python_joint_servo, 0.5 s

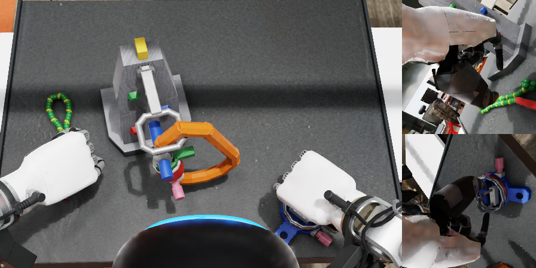R joints -28 -82 59 -26 -46 6 9, 252 -163 60, 12 -13 -98, 65 76 -2, 48, tips 5 69 185, -5 134 181, -14 82 116, -32 84 115, -51 89 116. L joints -12 48 -3 4 112 -42 27, 327 185 51, 52 6 -85, -27 96 -10, 40, tips -3 -69 185, -12 -127 180, -21 -81 116, -38 -83 114, -56 -87 113. Camera 2 17 861, 42 -3 -91, -1 -100 3
right.servo_j([-0.497, -1.423, 1.029, -0.455, -0.805, 0.109, 0.156])
right.gripper.move(0.048)
right.move_thumb(0.005, 0.069, 0.185)
right.move_index(-0.005, 0.134, 0.181)
right.move_middle(-0.014, 0.082, 0.116)
right.move_ring(-0.032, 0.084, 0.115)
right.move_little(-0.051, 0.089, 0.116)
left.servo_j([-0.212, 0.844, -0.051, 0.072, 1.954, -0.734, 0.463])
left.gripper.move(0.040)
left.move_thumb(-0.003, -0.069, 0.185)
left.move_index(-0.012, -0.127, 0.180)
left.move_middle(-0.021, -0.081, 0.116)
left.move_ring(-0.038, -0.083, 0.114)
left.move_little(-0.056, -0.087, 0.113)

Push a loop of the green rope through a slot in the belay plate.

right.move_index(-0.005, 0.133, 0.181)
left.servo_j([-0.249, 0.920, -0.305, 0.164, 1.966, -0.424, 0.478])
